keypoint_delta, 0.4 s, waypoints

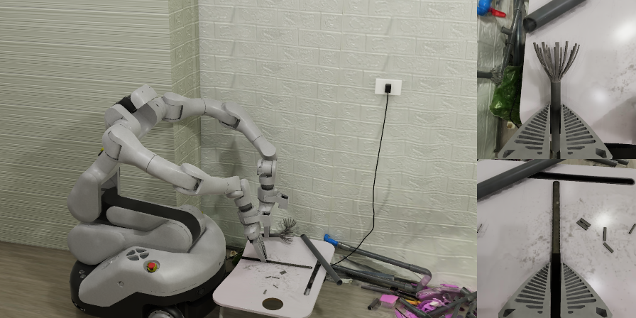R 108 1438 2352, 31 95 -8, -24 0 -97, 16. L 130 1424 2533, 1 100 5, -20 5 -98, 16. Camera 1462, 0 38 92, 100 0 0

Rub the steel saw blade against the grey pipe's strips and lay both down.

R501503500499499495501499506 L501505499504500517497501485
